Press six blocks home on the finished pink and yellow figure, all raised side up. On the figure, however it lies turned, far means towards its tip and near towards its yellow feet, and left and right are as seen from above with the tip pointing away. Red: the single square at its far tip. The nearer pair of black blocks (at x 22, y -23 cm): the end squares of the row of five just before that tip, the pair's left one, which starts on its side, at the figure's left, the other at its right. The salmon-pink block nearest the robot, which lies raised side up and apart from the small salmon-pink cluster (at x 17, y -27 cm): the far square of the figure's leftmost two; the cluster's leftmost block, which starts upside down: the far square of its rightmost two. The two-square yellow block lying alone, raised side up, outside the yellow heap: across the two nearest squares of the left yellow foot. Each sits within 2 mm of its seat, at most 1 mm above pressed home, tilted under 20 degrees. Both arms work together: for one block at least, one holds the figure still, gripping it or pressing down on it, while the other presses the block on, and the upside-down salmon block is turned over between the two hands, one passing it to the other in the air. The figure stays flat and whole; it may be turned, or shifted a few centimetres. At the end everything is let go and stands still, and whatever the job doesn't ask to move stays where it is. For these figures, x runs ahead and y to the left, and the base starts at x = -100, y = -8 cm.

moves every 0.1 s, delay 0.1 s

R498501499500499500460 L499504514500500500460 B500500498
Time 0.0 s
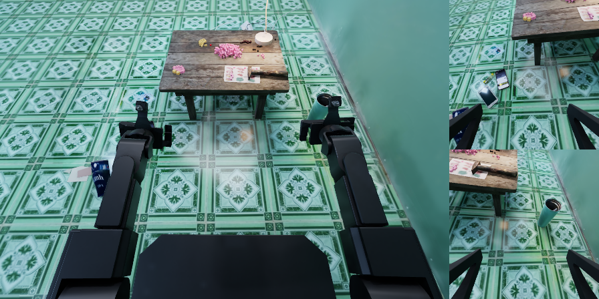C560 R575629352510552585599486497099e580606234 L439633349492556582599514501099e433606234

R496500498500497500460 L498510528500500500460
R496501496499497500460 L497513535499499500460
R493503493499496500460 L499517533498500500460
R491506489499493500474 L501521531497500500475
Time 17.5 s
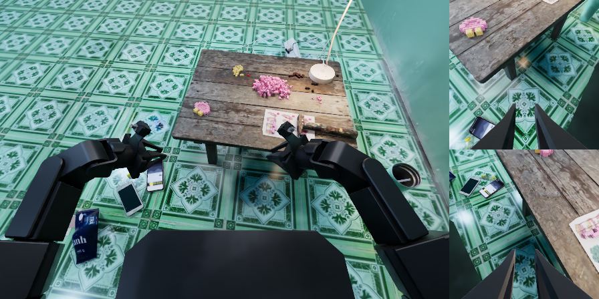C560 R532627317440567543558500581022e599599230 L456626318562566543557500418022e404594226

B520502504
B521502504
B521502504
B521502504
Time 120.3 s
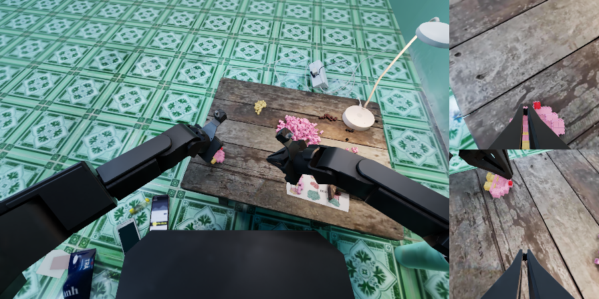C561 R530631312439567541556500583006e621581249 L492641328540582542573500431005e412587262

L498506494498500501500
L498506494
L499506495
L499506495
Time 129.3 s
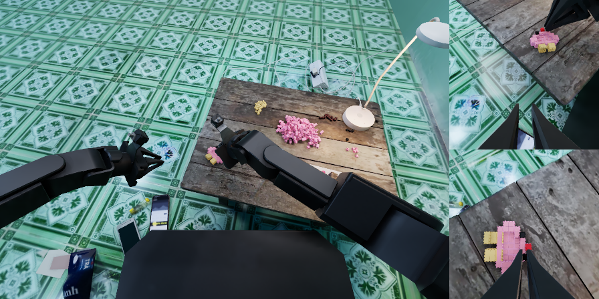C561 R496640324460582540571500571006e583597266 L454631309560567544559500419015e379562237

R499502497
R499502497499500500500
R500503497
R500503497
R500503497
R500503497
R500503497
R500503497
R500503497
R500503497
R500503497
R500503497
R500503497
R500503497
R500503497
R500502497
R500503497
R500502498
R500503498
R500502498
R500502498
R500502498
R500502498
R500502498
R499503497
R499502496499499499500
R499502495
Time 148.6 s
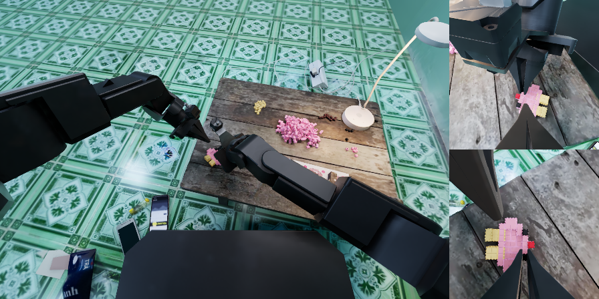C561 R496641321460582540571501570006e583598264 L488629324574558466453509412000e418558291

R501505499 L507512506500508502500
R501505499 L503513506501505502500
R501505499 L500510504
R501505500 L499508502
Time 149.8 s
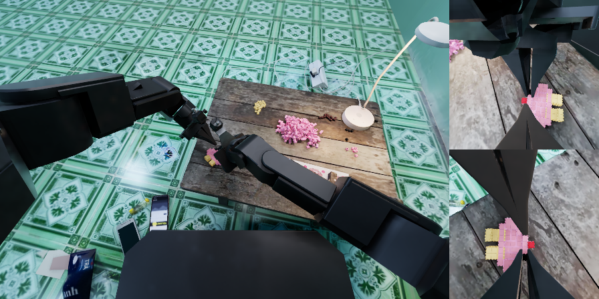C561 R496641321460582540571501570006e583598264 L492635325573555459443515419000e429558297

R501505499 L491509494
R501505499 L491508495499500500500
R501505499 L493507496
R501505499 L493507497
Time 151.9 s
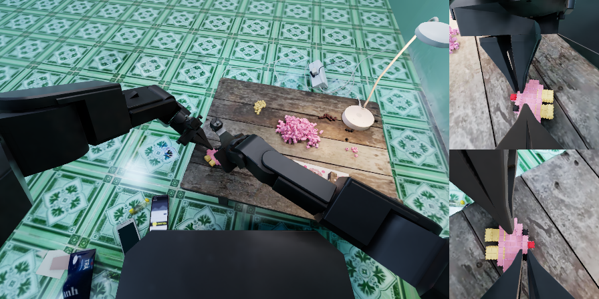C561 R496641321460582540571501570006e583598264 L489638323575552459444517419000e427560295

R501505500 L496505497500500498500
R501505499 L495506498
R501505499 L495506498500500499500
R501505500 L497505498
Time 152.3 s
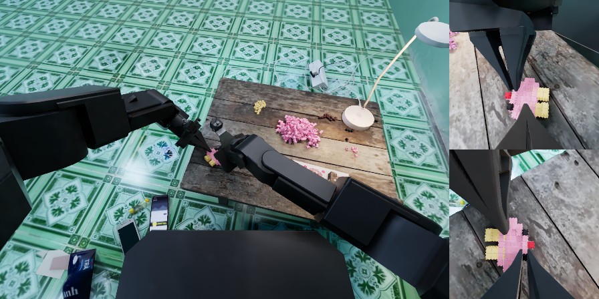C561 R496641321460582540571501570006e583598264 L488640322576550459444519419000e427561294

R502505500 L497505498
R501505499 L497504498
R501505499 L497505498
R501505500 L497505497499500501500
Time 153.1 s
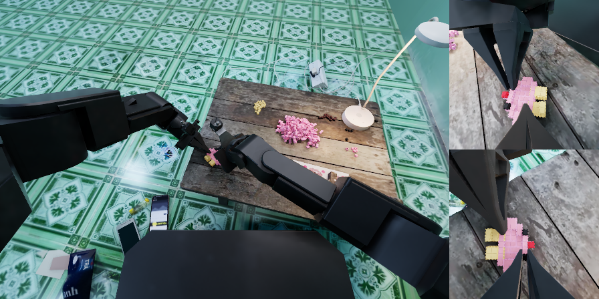C561 R496641321460582540571501570006e583598264 L487641321577549459444520420000e426562294

R502505499 L497506497
R501505499 L497506497
R502505499 L497506497
R502505499 L497506497
R502505499 L497506497
R502505499 L497506497
R502505499 L497505497
R502505499 L497505497
R502505499 L497506497
R502505499 L497506497
R499497502500500500500 L497506497
R495490505502500502500 L497506497
R495490505502500502514 L497506497
R496490505502500502510 L497505497
R495490505502500502506 L498505497
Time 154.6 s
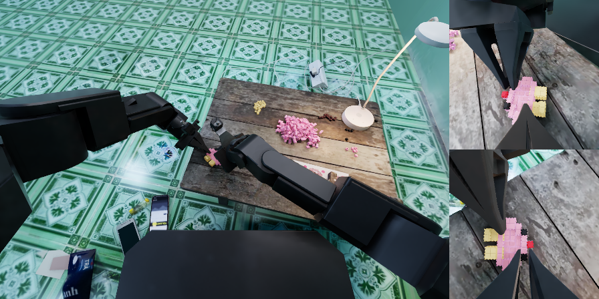C561 R496641321460583540572501570012e583598264 L487641321577548458444520420000e427562294

R495490504 L498505497
R495490504 L498505497
R495490504 L498505497
R496487504 L498505497
R498486503 L498505497
R498485502 L501500501500500501500
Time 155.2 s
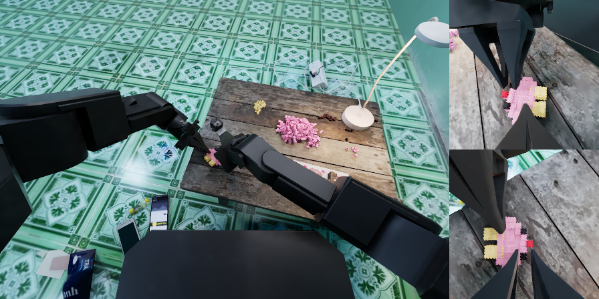C561 R496641321461583539572501570015e583598264 L487641321577548458444520420000e427562294

R497485503 L503496504501500499500
R498487504 L505493506
R499488504 L506491507502501498500
R499489505 L506491508502501498500
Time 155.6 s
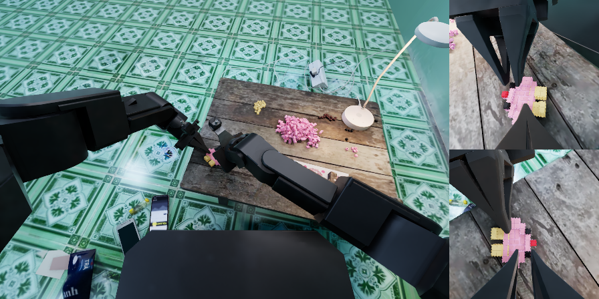C561 R495639320460583539571501570015e583598264 L487641321577548458444519419000e426562294

R500490505 L505488507502500498500
R500491506 L504485507503500498500
R500491506 L506484506503500497500
R500491506 L504482507502500497500
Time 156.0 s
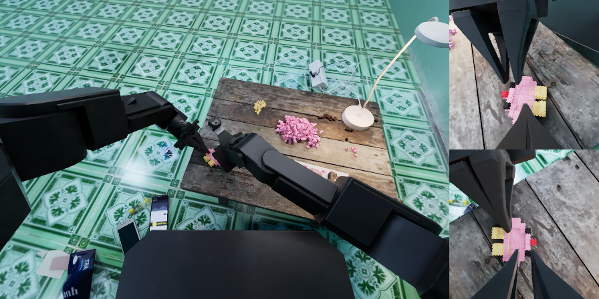C561 R495639320460583539571502571015e583598264 L486641321576550458443519420000e426561294

R500491506 L505480507501499496500
R501492506 L507480507502500496500
R501495505 L509481508502500495500
R502498503 L511481509503500495500
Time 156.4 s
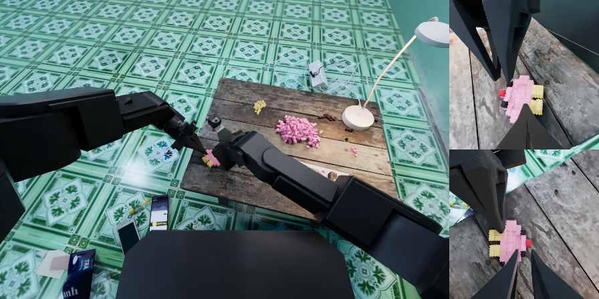C561 R494637321459582540571501570015e583597265 L484641320575551458443517419000e424561293

L511482509503500495500
L511482509502500495500
L510482509502500495500
L509486508502500496500
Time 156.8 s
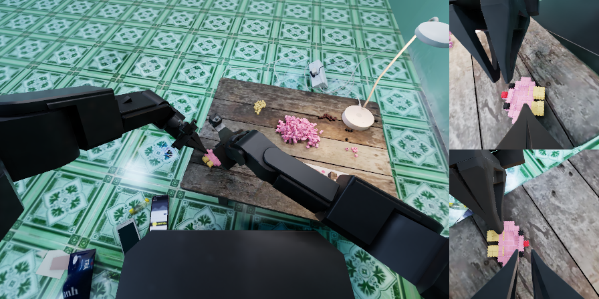C561 R495637321459582540571501570015e583597265 L485639321576551458444518420000e424560293

L505492503
L502497501
L501498501
hold
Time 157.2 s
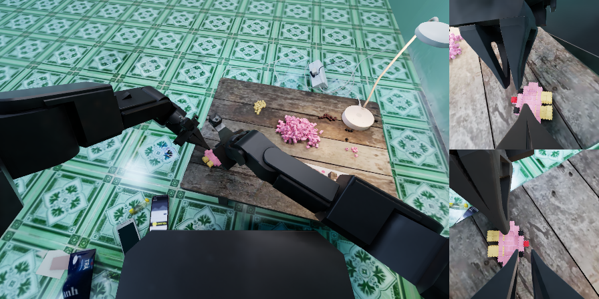C561 R495636321459582540571501570015e583597265 L487636322577549459444521420000e423559294

hold
R504497500500501500508 L496497499500500500522
R508493500500502500508 L491495496500499500522
R518491500500503501505 L485494494500496501517
R526491499500505501500 L481494492499494501500
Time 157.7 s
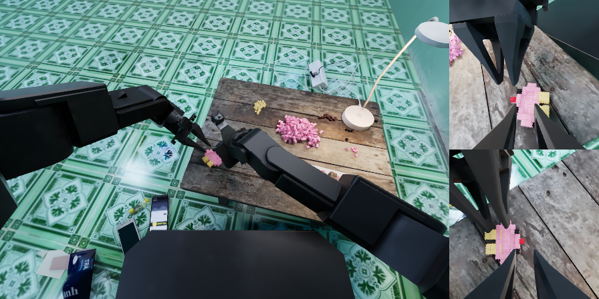C561 R497634322460581542573501569021e585597264 L485635321578549460445521419021e420558292

R534495496500507501500 L482495489498493501500
R534498492499506501500 L485498486497492501500
R530503488498505501500 L488500486497493501500
R531504492498505501500 L490501489498491501500
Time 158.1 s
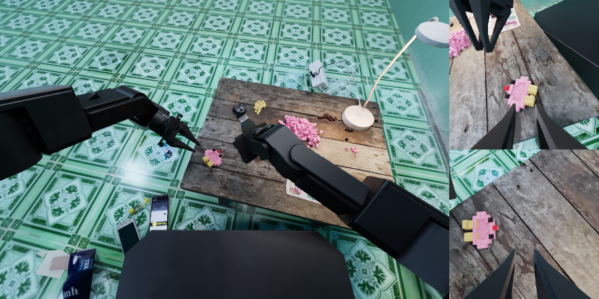C561 R511630324463580547578500562021e594595261 L477632319581550469455518412022e409557286

R533505492498506502500 L492501491498489501500
R537508493498506501500 L490503488497489502500
R522509491498503501500 L494504491498494501500
R522508492499504501500 L495502492498494501500
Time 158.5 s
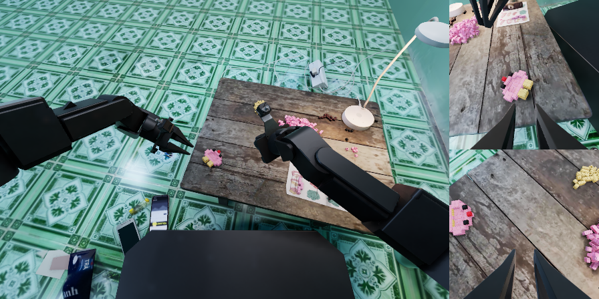C561 R524629325466580550583500556021e603592255 L473631317583552481469515406022e401559278

R527507491498505501500 L495502493497490502500
R538509490497506500500 L489503489497489502500
R526509493498504500500 L490506490498493501500
R522507493498504501500 L493504491498494501500
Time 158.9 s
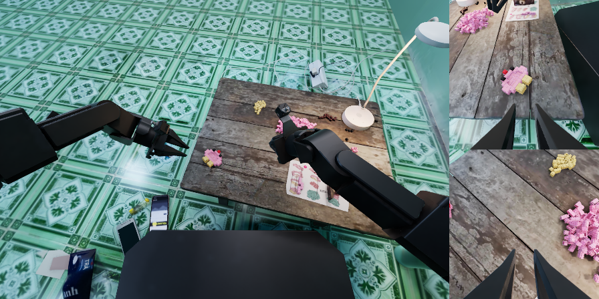C561 R536629325469579553587501550021e610590250 L470631316584553491482511402022e395560272

R526507492498505502500 L495502493498491502500
R536509491498506501500 L490503490497489502500
R527510491498504500500 L491505490497493502500
R524509492498504500500 L493504491498494502500
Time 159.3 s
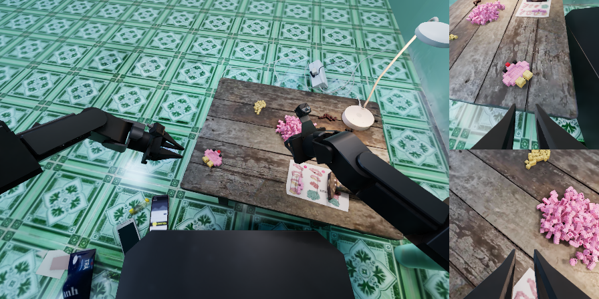C561 R547629325471578555590502544021e616586245 L467631314584555501496508400022e391561265

R527508492498505501500 L495501494498490501500
R537510492498506501500 L490503489497489502500
R527510492498504500500 L491506489498494502500
R526511493497505499500 L494503491498494502500
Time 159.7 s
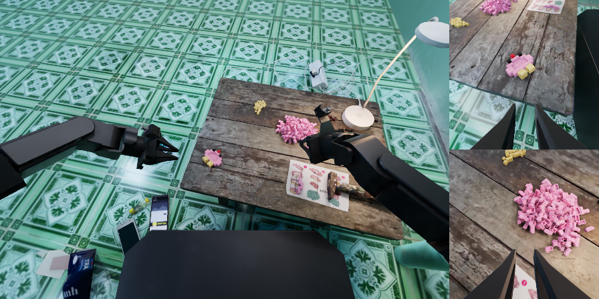C561 R558629326473577558592503538021e622583241 L464631313582557511510506401022e386561259

R530511493498506501500 L494502493498490502500
R540513492497507501500 L491503488497489502500
R532515491496505499500 L493505488497494502500
R529513493497505499500 L496503490498495501500
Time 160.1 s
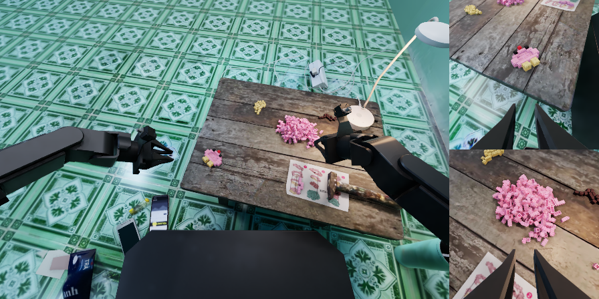C561 R569629326476576560595504532021e627579237 L461631312578559521524504403022e383560253

R531512493498506501500 L494502493498490502500
R542514491497508499500 L489504488497489502500
R532515491496506498500 L494503488497494501500
R528514492497505500500 L496502490497494501500
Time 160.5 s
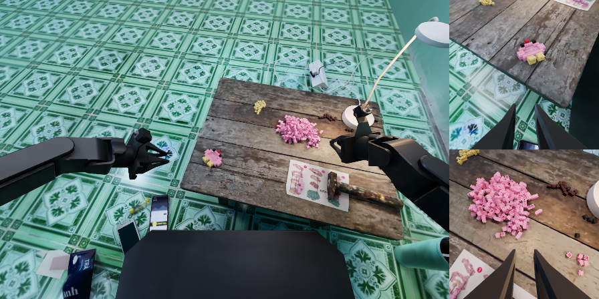C561 R580629327480576562597504525021e630575233 L457631310573562530536502407022e380559247

R532513493497506502500 L495501493498490502500
R543515491496507499500 L490503488497490503500
R542516492497507499500 L492503487496491501500
R534518492496507500500 L495502490497491501500
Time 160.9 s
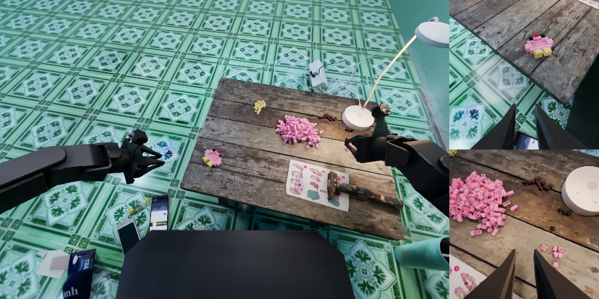C561 R592629327483575564598506519021e633571231 L454631309566565539550501413022e378558243

R527519491496506499500 L497503491498494501500
R521518492496505499500 L499502491498496501500
R518519490496504499500 L497503494498496501500
R513517491496503500500 L499502494
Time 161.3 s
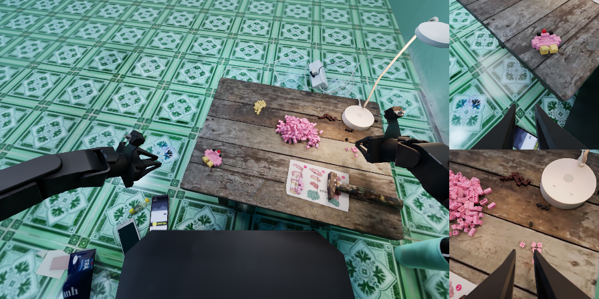C561 R600631328488576564599505513021e634570230 L452631308561566544558500419022e377557240

R508516490496502500500 L499503494
R505515492496502499500 L500503496
R504517492496502499500 L500504495
R502518492496501499500 L500504496
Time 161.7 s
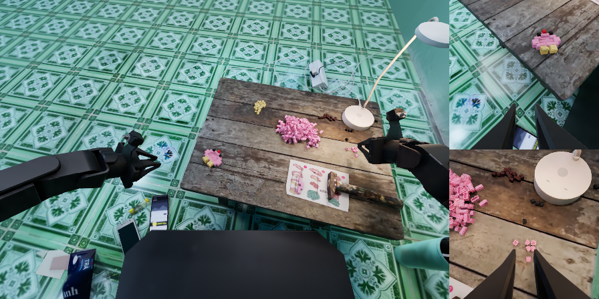C561 R602633327489577563599505511021e634570229 L452630307561566544559500419022e377557239

R502518493496501499500 L500504496
R501519493496501499500e494510499 L500503497
R499518494496501499500 L500502498
R496516495497502500500 L500502499
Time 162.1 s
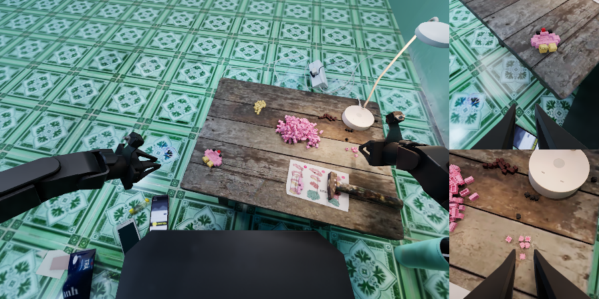C561 R604636326491579561599503510021e634570229 L452631307560567544559500419022e377557239

R500513496
R499513496
R499513496
R498512497497501500500
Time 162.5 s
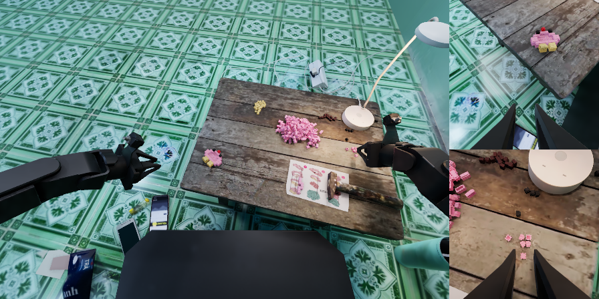C561 R604638326493579560600503508021e633572230 L452631306560567544559500419022e377557239

R498510497
R498508498
R498509497
R498509497
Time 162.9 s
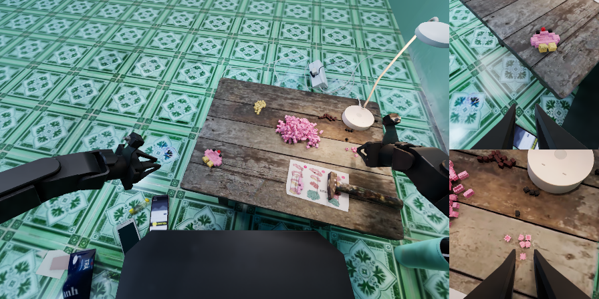C561 R604638326493580560600503508021e633572230 L452631306560567544559500419022e377557239

R498508497
R499505498
R500503499
hold
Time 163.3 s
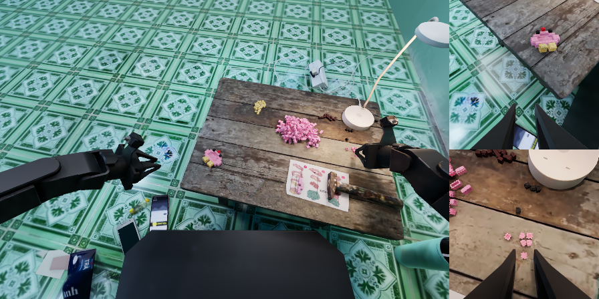C561 R604640326493581559600503507021e632573230 L452631306560567544559500419022e377557239

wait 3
R499502500
R499503500500500499500
R499504500
R500504500499500499500
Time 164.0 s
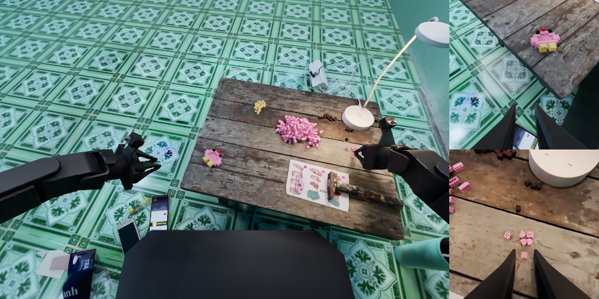C561 R603641325494581558600502508021e632574230 L452631306560567544559500419022e377557239

R501504501
R501503502
R500504501
R500503501499500499500
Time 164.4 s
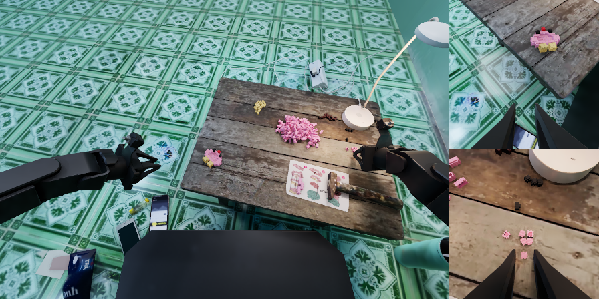C561 R604643325495582558600501507021e631574230 L452631306560567544559500419022e377557239

R499502501
R499499502
R501499502
R501499501
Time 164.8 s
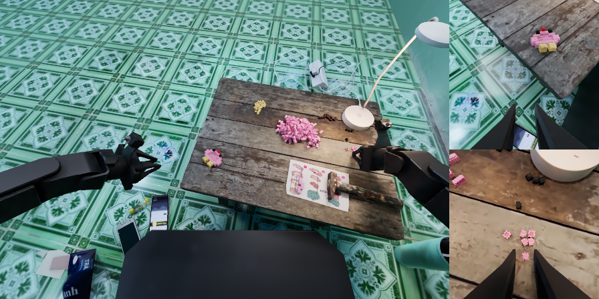C561 R603644325495582557600501508021e631575231 L452631306560567544559500419022e377557239

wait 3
R500500501501500500485
R500500501501500500485
R500500500500500500494
hold
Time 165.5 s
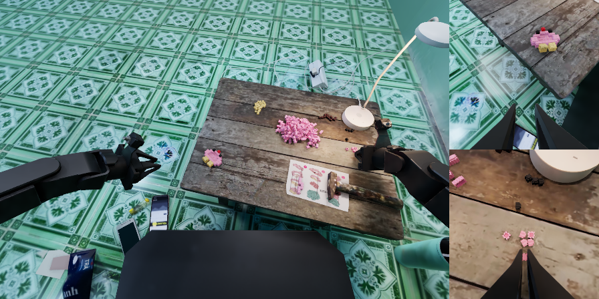C561 R603644325495582557600501507006e631575231 L452631306560567544559500419022e377557239

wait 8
R500496500
R500492500
R500491500
R498491500
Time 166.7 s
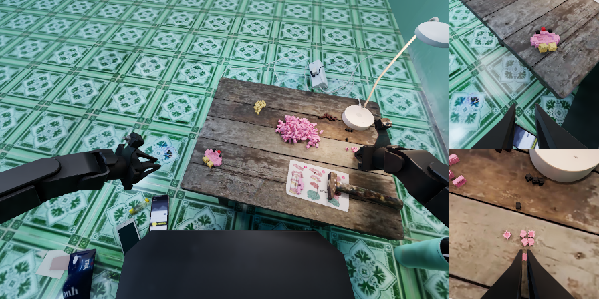C561 R603643325495582557600501507006e631575231 L452631306560567544559500419022e377557239

R497486500
R495479500501499500500
R484475502502496500500
R476475502502494500500
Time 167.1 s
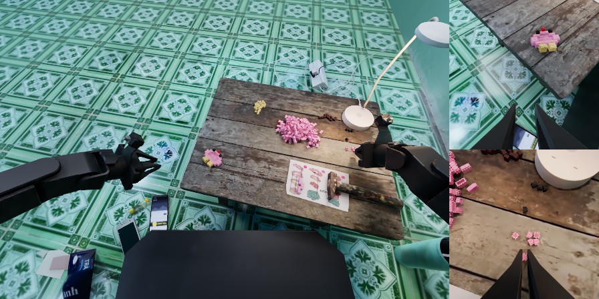C561 R600638325495582557600501508006e631574231 L452631306560567544559500419022e377557239

R467479503502493501500
R463481505502493501500
R467488503502494501500
R462494503502494502500
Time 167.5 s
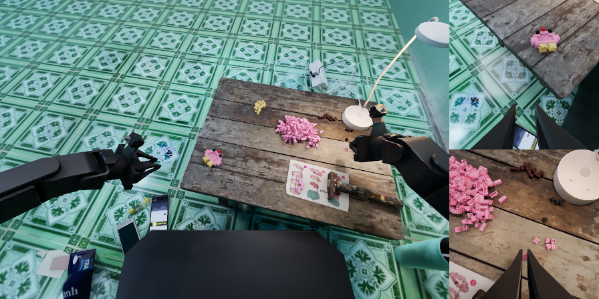C561 R591631326492581558599500515006e631574233 L452631306560567544559500419022e377557239

R459499501501494501500
R459498502501493502500
R459498502501493502500
R462498503501494500500
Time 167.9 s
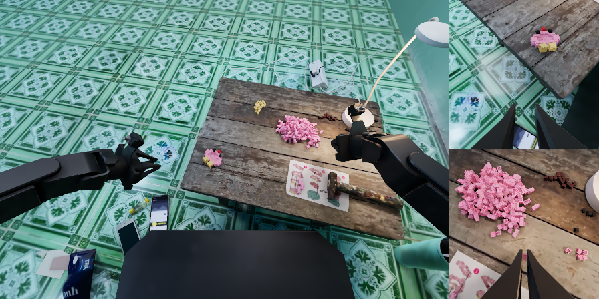C561 R578631327487581558598500522006e627579237 L452631306560567544559500419022e377557239

R460498502501494502500
R459497501501493502500
R461498501501494501500
R462497502501494502500
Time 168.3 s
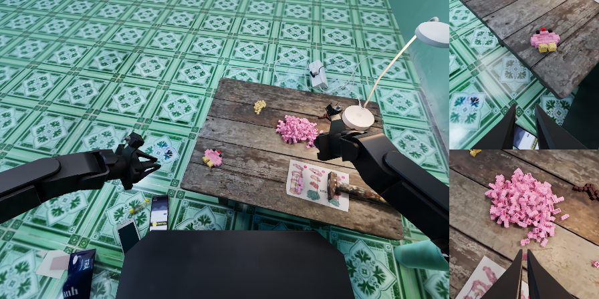C561 R565631328483580557596500529006e621583241 L452631306560567544559500419022e377557239

R460498502501494502500
R461498502501494501500
R461498501501494502500
R463499502501494501500
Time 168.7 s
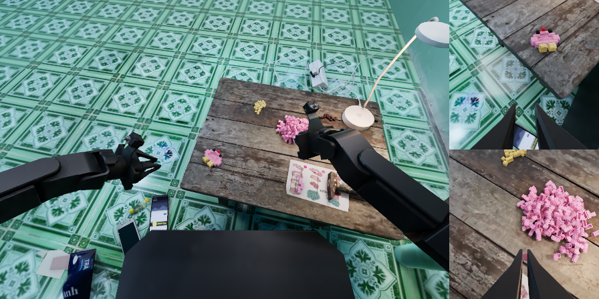C561 R550630328478579557593501536006e615588246 L452631306560567544559500419022e377557239

R464501502500494500500
R464500502500495501500
R465502502500495501500
R465504501500494500500
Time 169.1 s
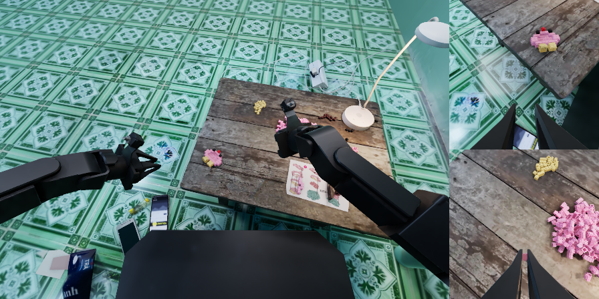C561 R536629329473578556590501543006e607592251 L452631306560567544559500419022e377557239

R467503502500495500500
R466502502500495500500
R465503502500494500500
R466503502500495500500
